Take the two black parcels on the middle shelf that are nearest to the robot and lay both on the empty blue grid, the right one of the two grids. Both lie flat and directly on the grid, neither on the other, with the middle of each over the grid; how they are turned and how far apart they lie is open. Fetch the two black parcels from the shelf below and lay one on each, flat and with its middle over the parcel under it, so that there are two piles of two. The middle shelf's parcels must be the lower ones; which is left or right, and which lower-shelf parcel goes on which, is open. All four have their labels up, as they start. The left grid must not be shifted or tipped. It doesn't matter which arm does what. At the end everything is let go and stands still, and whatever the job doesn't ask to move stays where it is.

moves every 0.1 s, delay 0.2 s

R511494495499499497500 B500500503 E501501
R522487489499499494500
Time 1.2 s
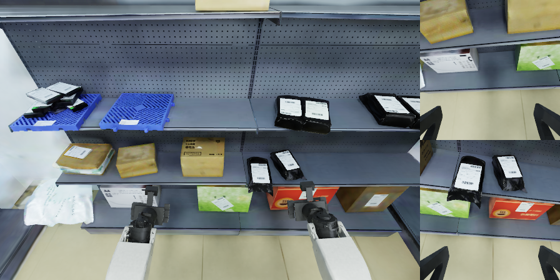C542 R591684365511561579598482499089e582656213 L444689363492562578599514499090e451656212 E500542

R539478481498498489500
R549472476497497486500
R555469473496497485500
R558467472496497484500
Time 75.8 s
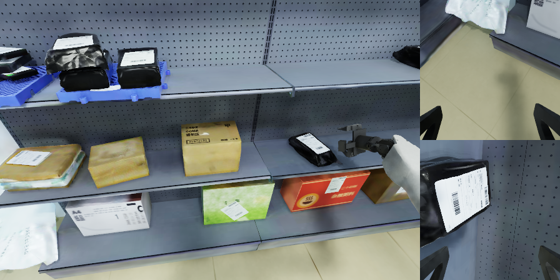C536 R651645441473544586487410542089e645624289 L378692278440562551572514567090e487660174 E456537

R495500512500503500500
R490501524500506500500
R482500541501509500500
R481494548502510500500
R486490537502507500500
R487489535502507501500
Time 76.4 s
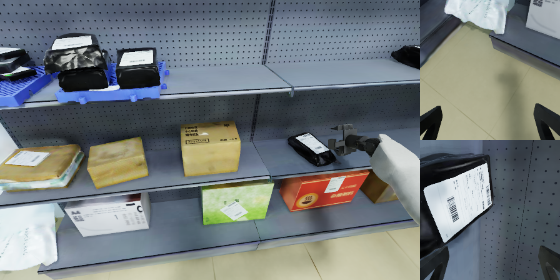C536 R646649452482545587491411544089e640625296 L378692278440562551572514567090e487660174 E456537

R493494529501507500500
R489498532500507500500
R490495531501507501500
R491496532501508501500
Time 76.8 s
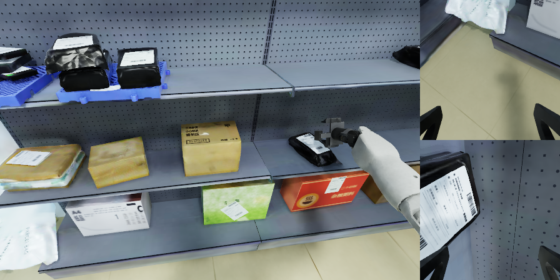C536 R642649463488545589494411544089e634623307 L378692278440562551572514567090e487660174 E456537

R493493524502505500500
R493496523502505500500
R496499518501505500500
R496508515500504500500
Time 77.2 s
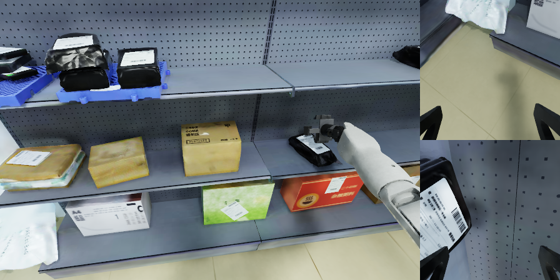C536 R637650474496544590498410544089e626622317 L378692278440562551572514567090e487660174 E456537

R496515513501503500500
R500525507
R501527502
R501525500
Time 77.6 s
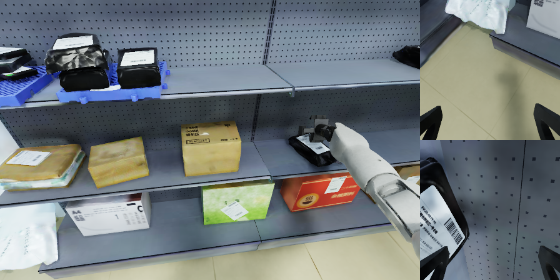C536 R636656479500543590499410543089e621621322 L378692278440562551572514567090e487660174 E456537

R500524500
R503515490
R503512487497500500500
R508514477497500500500e519506479
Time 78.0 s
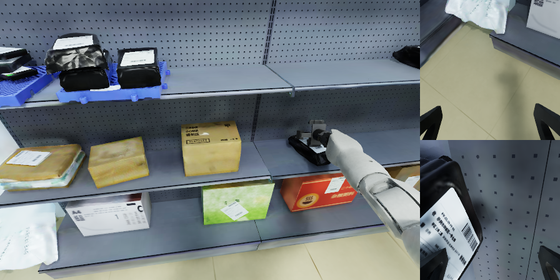C536 R636661480500540591500409540089e619621323 L378692278440562551572514567090e487660174 E456537

R511512471496501500500e523507473
R515513464496501499500
R517514461496501498500
R515514461497500499500
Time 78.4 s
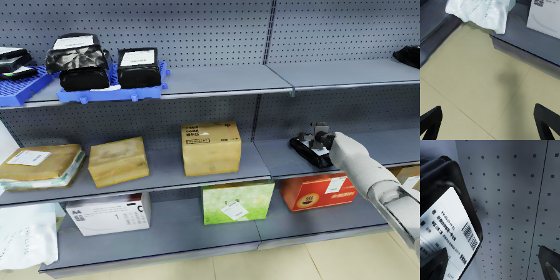C536 R638660474499540592501408540089e624623317 L378692278440562551572514567090e487660174 E456537

R514514461497500499500
R514515462496501499500
R513515464496501500500
R513515465496501500500
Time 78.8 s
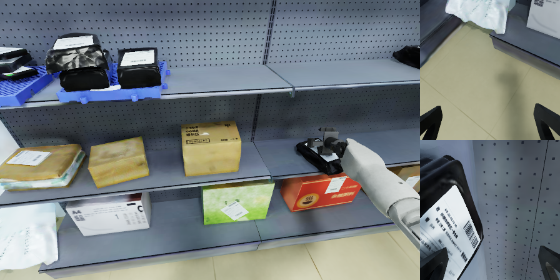C536 R643660461499540592500408540089e632627304 L378692278440562551572514567090e487660174 E456537

R513515467496501500500
R511515469496501499500
R507501479496501499500e514496481
R504487487496501500500e514491489
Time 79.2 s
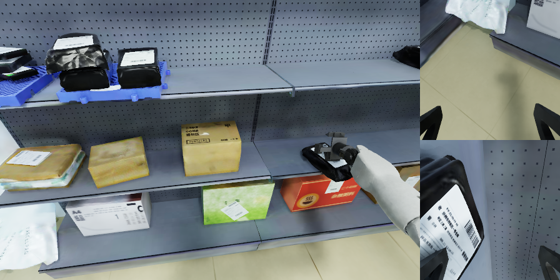C536 R647660450499540592500408540089e638629293 L378692278440562551572514567090e487660174 E456537

R503468494497500500500
R502451498
R506457484502495500500
R505476483503494499500
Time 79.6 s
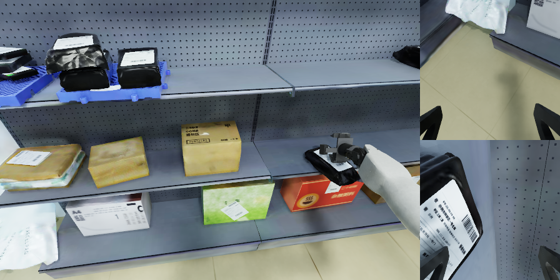C536 R650653445500545589501411545089e643627287 L378692278440562551572514567090e487660174 E456537

R512493468502491499500
R518509447501487501500
R525509433503483501500
R527513435503485500500
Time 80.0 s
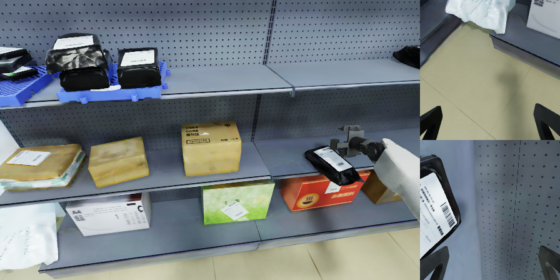C536 R651643435486539591494408538089e649625277 L378692278440562551572514567090e487660174 E456537

R523515439502486500500
R517510455501490500500e498505468
R512505470501493500500e492509481
R503499489502497502500
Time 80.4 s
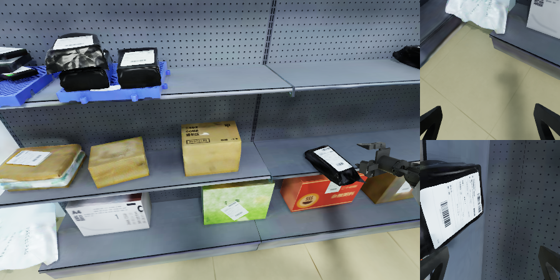C536 R660648413470536588488407534089e653623260 L378692279440562551573514567090e487660174 E456537

R499499497
R499497501
R499497501
R500498502
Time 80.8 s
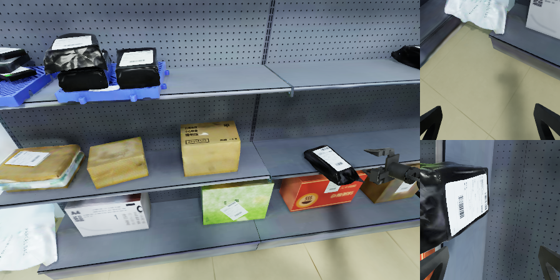C536 R658643412464534587487406531089e649622260 L376688278439562550571514569090e487655175 E456537

R500498502
R499497501
R500497501
hold
R500511498504500501500
R500523495508499503500
R499542490511500506500
R502554486513501507500
R502555486513501507500
R501552489512500507500e489508510
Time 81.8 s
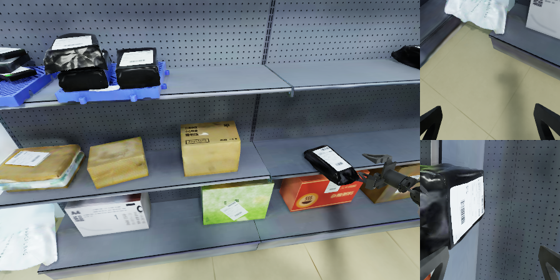C536 R661659406463515592493401513089e646631257 L378692278440562551572514567090e487660174 E456537

R497534504508501505500e497500519
R495518518505500501500
R495498529504501500500
R489494534
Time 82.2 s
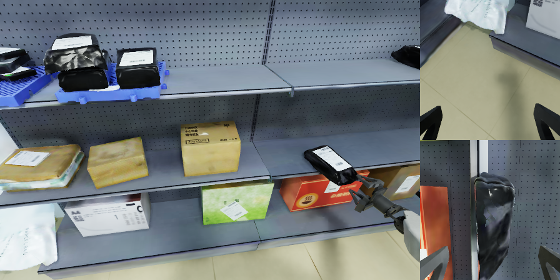C536 R660677404463502593500400502089e640636261 L378692278440562551572514567090e487660174 E456537

R487495532e500493529
R489498530e501492529
R493497526
R495495525
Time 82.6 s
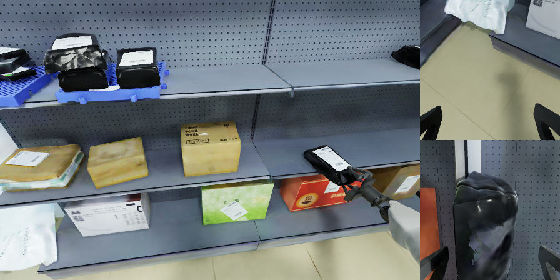C536 R655676416462500593500400500089e639636271 L378692278440562551572514567090e487660174 E456537

R495496516501500500460
R498498506501500501460
R501499500500500500460
R502501498499500500460
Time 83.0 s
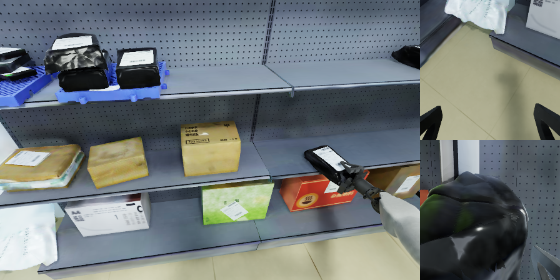C536 R653674424462499593500400499065e638634279 L378692278440562551572514567090e487660174 E456537

R501500499500500500460
R501500499500500500460
R500499499500500500460
R500483498
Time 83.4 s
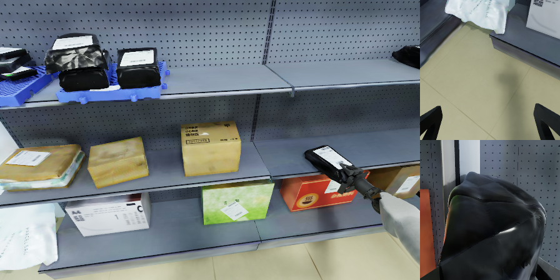C536 R654675424463500593500400499052e638634279 L378692278440562551572514567090e487660174 E456537

R500468497
R501462497e519487482
R502463498e519485486
R501477499
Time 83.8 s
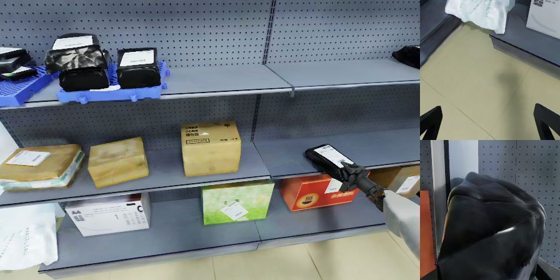C536 R654668423463500593501400501052e641633275 L378692278440562551572514567090e487660174 E456537

R500488500
R499495501
R499496502
R499496501
